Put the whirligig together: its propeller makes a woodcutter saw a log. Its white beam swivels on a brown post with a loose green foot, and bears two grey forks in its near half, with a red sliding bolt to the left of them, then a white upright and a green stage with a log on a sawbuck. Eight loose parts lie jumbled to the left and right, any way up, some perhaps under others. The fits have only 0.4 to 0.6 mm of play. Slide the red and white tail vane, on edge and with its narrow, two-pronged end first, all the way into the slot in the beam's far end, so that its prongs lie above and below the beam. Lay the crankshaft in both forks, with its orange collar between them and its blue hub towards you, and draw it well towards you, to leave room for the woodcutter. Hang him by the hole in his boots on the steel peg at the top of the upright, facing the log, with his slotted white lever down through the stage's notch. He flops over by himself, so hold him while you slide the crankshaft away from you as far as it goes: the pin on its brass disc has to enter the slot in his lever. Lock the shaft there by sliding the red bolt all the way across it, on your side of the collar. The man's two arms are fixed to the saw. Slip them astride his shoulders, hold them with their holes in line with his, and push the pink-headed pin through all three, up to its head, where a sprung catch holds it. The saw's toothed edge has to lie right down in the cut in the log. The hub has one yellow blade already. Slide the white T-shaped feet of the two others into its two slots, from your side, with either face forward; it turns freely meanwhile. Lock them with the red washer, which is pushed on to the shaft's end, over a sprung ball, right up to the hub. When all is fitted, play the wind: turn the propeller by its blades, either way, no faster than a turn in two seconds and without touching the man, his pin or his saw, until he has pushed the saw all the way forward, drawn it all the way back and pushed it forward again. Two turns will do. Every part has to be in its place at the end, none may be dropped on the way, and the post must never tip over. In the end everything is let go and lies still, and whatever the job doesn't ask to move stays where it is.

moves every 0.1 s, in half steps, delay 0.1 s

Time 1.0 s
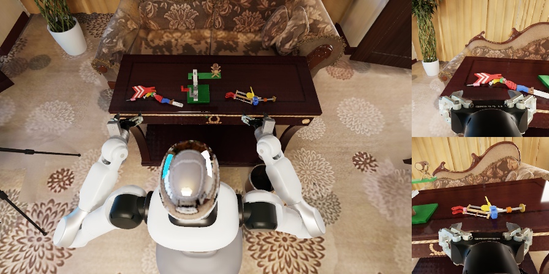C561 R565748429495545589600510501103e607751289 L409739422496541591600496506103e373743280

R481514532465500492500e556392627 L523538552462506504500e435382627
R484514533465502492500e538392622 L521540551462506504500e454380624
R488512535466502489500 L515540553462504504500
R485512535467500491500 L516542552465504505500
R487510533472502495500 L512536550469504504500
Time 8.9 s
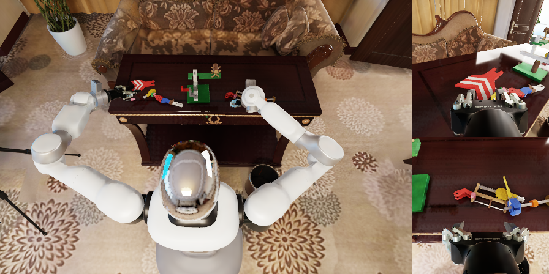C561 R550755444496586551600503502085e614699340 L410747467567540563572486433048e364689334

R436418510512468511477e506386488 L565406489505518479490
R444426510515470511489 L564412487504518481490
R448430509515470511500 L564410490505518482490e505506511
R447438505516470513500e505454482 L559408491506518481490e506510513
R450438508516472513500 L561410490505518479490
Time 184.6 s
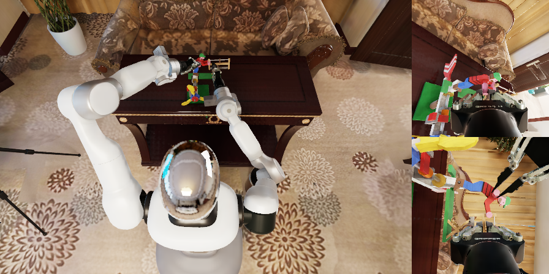C561 R511707473483501598493400500016e575754340 L495703465554553565570428501021e423621341

L501502497
L502502496
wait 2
R505500472 L486484480
R510498444 L470470463
R527504433496496501500 L462478451503494498478
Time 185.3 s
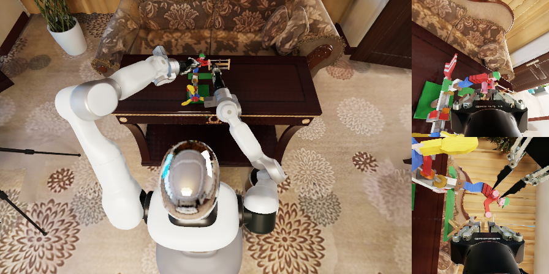C561 R511707470483501598493400500018e577754338 L494701462554553565570428500022e422620339

R538508435490494500500 L468500442505488497478
R535504459493498500500e520510469 L483514451502492496485
R535506466488496501500e519506475 L497526456504490495500
R548520464478492500500 L501536456509482492500
R569514462478492500500 L510548440508480490500
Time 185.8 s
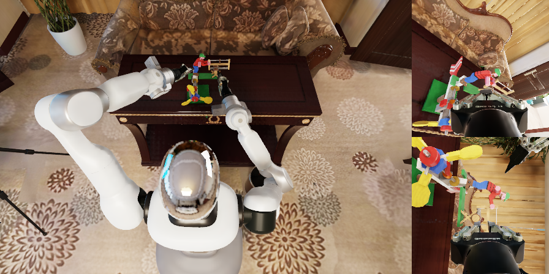C561 R520711456477514596492401513018e586756330 L488701451548545576566425503000e417615329

R545502477488496501500 L511536456502490496500
R542508476487496499500 L521534456505492497500
R547518465480492499500 L527528457513484491500
R565514467480494499500 L537550438509486492500
R542506481488496501500 L525538456505494497500e495520532
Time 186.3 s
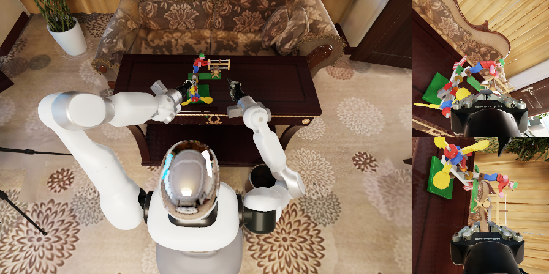C561 R531714449471528592491404526018e595752325 L491708442540536584560420505000e418616331

R535506483490498500500 L520532472505494497500e496524537
R530512480487496499500 L513528484505490494500
R534508482490498500500 L517536479504494495500
R527506486493498500500 L513526484503496498500
R522508490493498500500 L508522487503496498500e528508522
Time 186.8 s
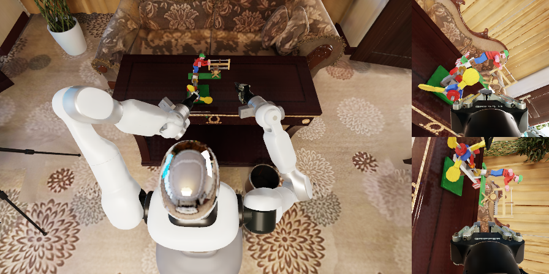C561 R539716444468537587490407535018e601749322 L495716436535529589557418505000e420622341

R519506492493498500500 L510516490503496498500e535502515
R517506493 L506518491
R515504494496500501500 L507516493502496499500
R514506493494500499500 L507512493
R514506493494498499500 L508516490502498499500e543500509
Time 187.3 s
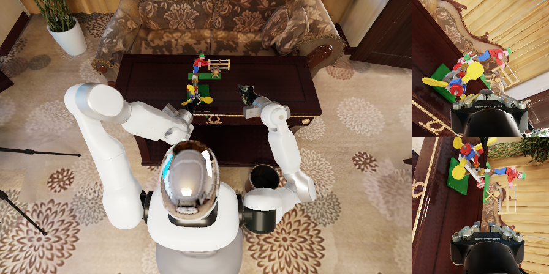C561 R543718442467541585489409540018e603748320 L497719434532527591555417505000e425624346

R509500496 L504508495e536494502
R507500500 L502506496
hold
hold
L495502518
L495502535
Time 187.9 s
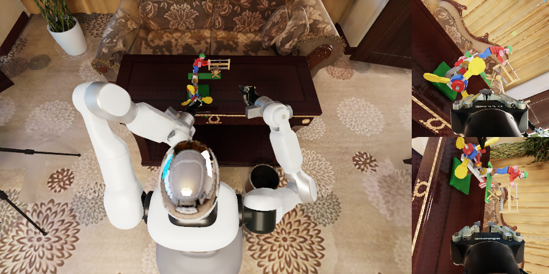C561 R544718442466542584489409541018e604747320 L497720434532526591555417505000e429624347

L496500547
L498498547
L487494531e509496496
L476488511e498490487
L472488502
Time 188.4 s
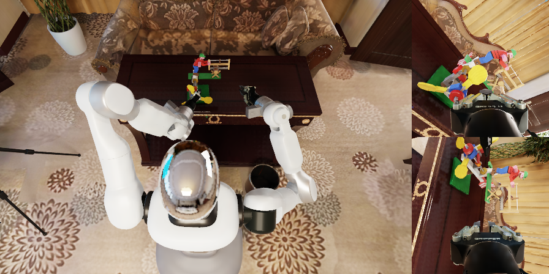C561 R544718442466542584489409541018e604747320 L495720442532526591555417505000e431624347

L471492500
L464496501
L458498499
L450506498
L443512498
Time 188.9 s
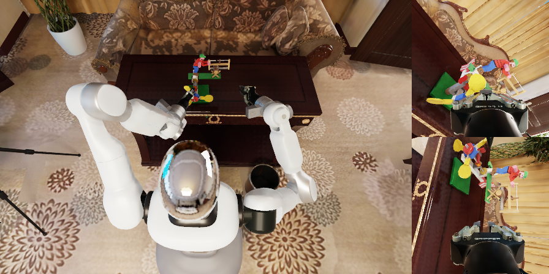C561 R544718442466542584489409541018e604747320 L486719442532526591555417504000e426622344

L441526499
L447534500
L456548499
L461554500
L473560499
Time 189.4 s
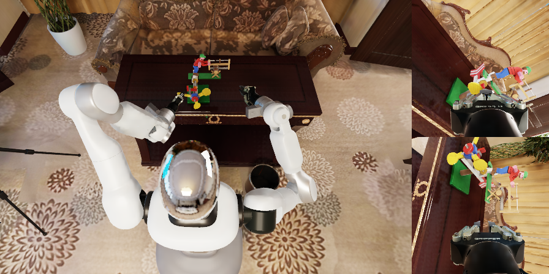C561 R544718442466542584489409541018e604747320 L474728441532526591555417504000e421627348

L480560502
L497560502e514546549
L505560504e524548549
L521558502
L528554502
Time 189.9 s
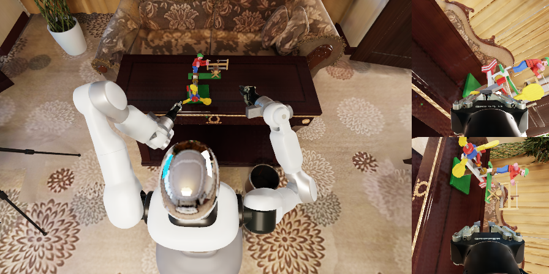C561 R544718442466542584489409541018e604747320 L473742442532526591555417505000e422637357

L543544502
L548538503e544540535
L558526504e553530527
L563518503
L564504502
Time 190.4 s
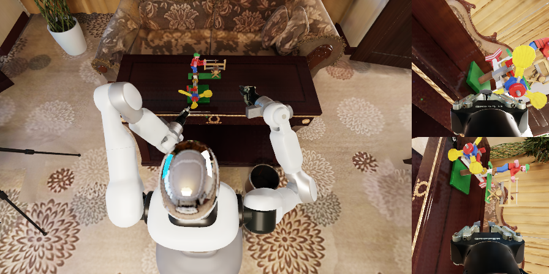C561 R544718442466542584489409541018e604747320 L484752442531526591555417505000e430646366

L564496502
L563484503
L560476502e546486493
L553460503e540472484
L550452502
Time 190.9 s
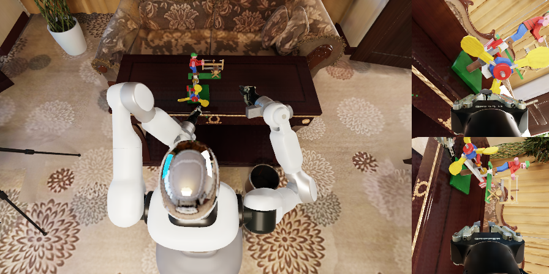C561 R544718442466542584489409541018e604747320 L498749442531526591555417505000e439646366

L538446503
L532442500
L516438499
L508438497
L494440499
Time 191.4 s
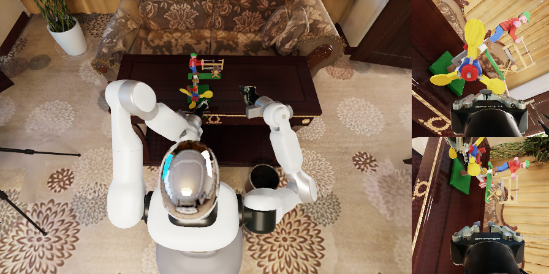C561 R544718442466542584489409541018e604747320 L505734442531526591555417505000e442634358

L484440499
L470446499
L460452498
L454466500e455476470
L457476501e456486479
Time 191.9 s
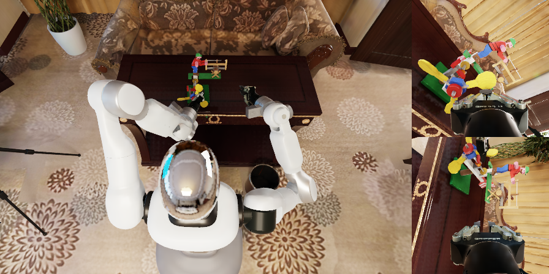C561 R544718442466542584489409541018e604747320 L499722442532526591555417504000e437624348

L461486500
L480490499
L482496498
L482498498
L478500500
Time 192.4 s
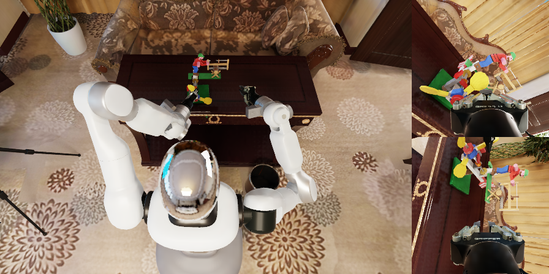C561 R544718442466542584489409541018e604747320 L492719442532526591555417504000e431622344

L483498500
L484498501
L484496501e480502499
L483498500e478504500
L487498499
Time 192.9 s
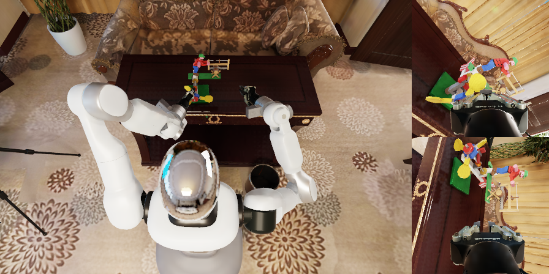C561 R544718442466542584489409541018e604747320 L488718442532526591555417504000e428621343

L494500499
hold
hold
hold
L474506501
L451514500
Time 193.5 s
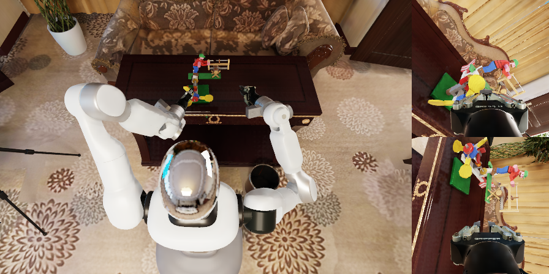C561 R544718442466542584489409541018e604747320 L487718442532526591555417504000e426622343

L440526500
L448536499
L456548499
L463554499
L474558501
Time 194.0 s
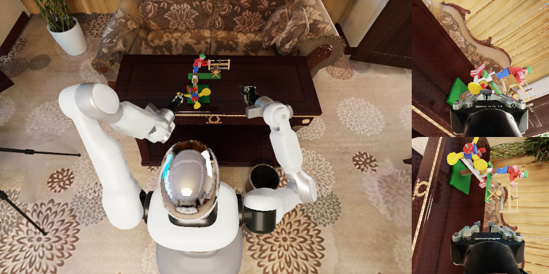C561 R544718442466542584489409541018e604747320 L474728441532526591555417504000e420627348

L482560502
L497560502
L505560504e522548550
L519556504e534546549
L531554503
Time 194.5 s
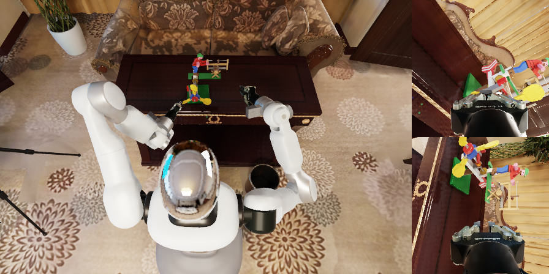C561 R544718442466542584489409541018e604747320 L473742442532526591555416505000e421637357

L543546502
L550538502
L560524502e548532528
L563518503e555524523
L568504504
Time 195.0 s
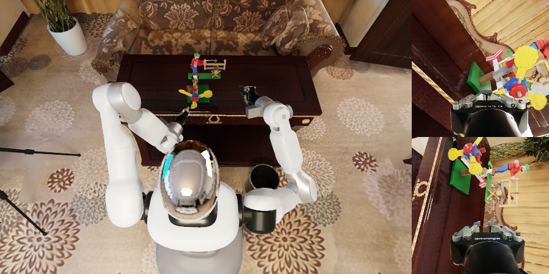C561 R544718442466542584489409541018e604747320 L483752442531526591555417505000e429646366

L564496502
L564482502
L562476501
L556460503
L550452502
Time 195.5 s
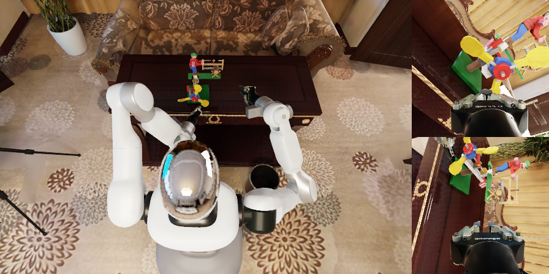C561 R544718442466542584489409541018e604747320 L498749442531527591555417505000e439646366

L538444503
L530442501
L519438499
L509438496
L496440498
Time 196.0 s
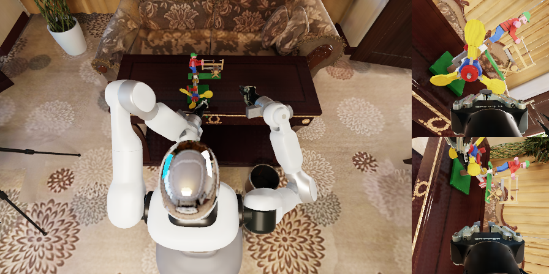C561 R544718442466542584489409541018e604747320 L505734442531526591555417505000e441634358

L484442499
L470446499
L460452498
L451462500
L446470499e451480471
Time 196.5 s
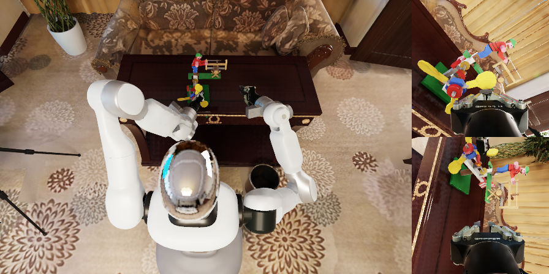C561 R544718442466542584489409541018e604747320 L499722442532526591555417504000e437624348

L440484498e446488479
L438494499
L438506499
L437512500
L469508480
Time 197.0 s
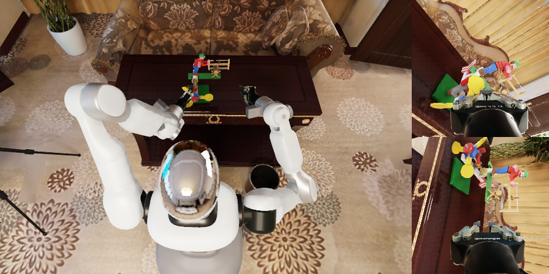C561 R544718442466542584489409541018e604747320 L484719442532526591555417504000e426621343

L501500463
L516496445501502497540
L510498444501502497540
L506500452499500498533
L507500461500500500515e515488487
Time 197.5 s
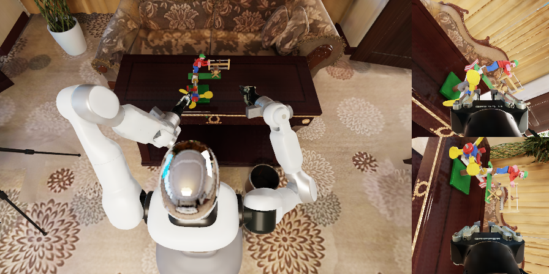C561 R544718442466542584489409541018e604747320 L483719432532525591554416504030e423620340

L505500468e523486487
L502502472
L500502478
L500500483
L503500483e515490490
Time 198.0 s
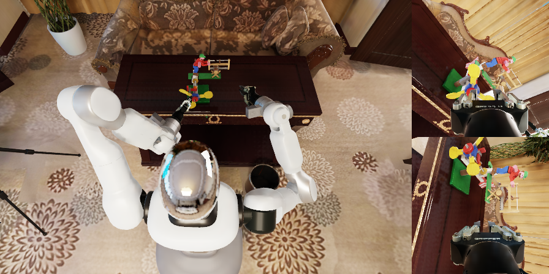C561 R544718442466542584489409541018e604747320 L483719425532525591555416504038e425618338

L503498483e519490489
L503500483
L501502487
L501500494
L503500498e508496494
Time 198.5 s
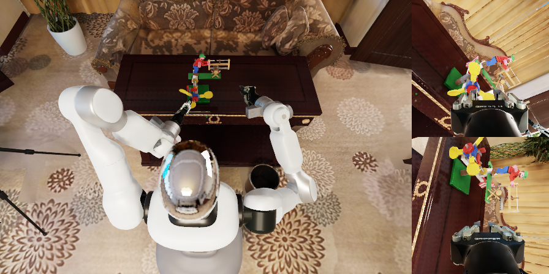C561 R544718442466542584489409541018e604747320 L483719422532525591554416504038e427617337

hold
hold
hold
hold
hold
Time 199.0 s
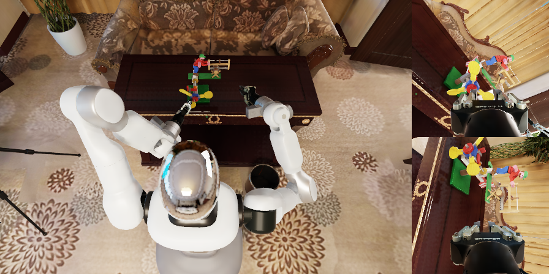C561 R544718442466542584489409541018e604747320 L483719422532525591554416504038e428617337

hold
hold
hold
hold
hold
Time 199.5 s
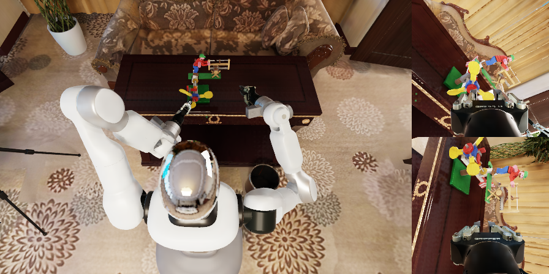C561 R544718442466542584489409541018e604747320 L483719422532525591554416504038e428617337

hold
hold
hold
hold
hold
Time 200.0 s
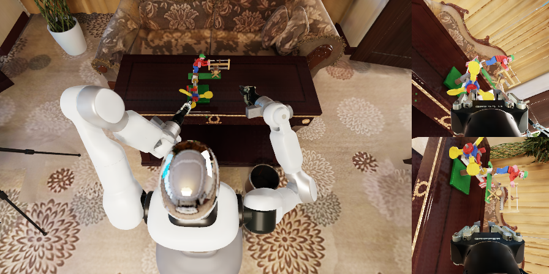C561 R544718442466542584489409541018e604747320 L483719422532525591554416504038e428617337

done
